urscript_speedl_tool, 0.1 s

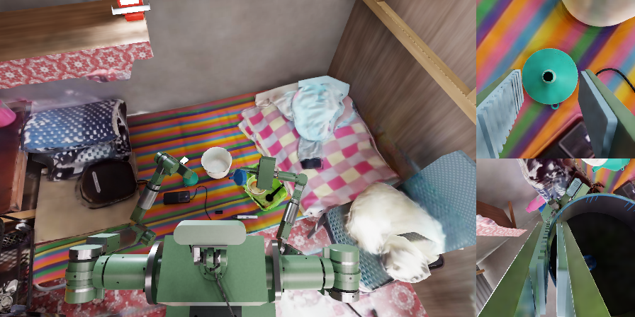R 51 1143 621, -98 7 21, -7 79 -61, 5. L -237 1234 663, 24 93 29, 79 -1 -61, 40. Camera 1359, 2 86 51, 100 -2 0

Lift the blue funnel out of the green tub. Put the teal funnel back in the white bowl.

speedl(in_tool([-0.012, -0.027, 0.001, 0.36, 0.08, 0.07]), a=5) # right
rq_move(255) # right
speedl(in_tool([-0.034, -0.002, 0.015, 0.00, 0.00, 0.00]), a=5) # left
rq_move(135) # left
